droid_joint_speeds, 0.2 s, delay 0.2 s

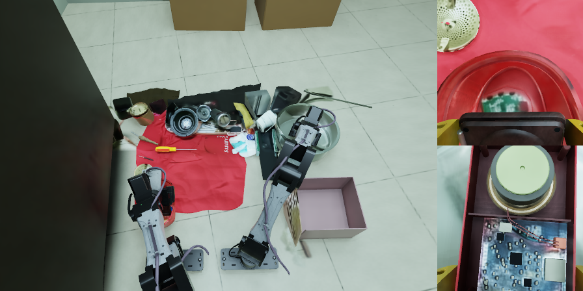R joints -30 140 110 -27 0 0, 517 -426 29, 48 -27 -84, -49 -87 0, 70. L joints 25 52 26 -30 13 18, 231 197 92, 59 4 -80, 5 -100 0, 69. Camera -152 -36 997, 54 0 -84, -2 -100 -2

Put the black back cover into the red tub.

[0.00, 0.00, 0.02, 0.00, -0.02, 0.02, 0.36, 0.01, 0.00, 0.01, -0.01, 0.01, 0.01, 0.38]
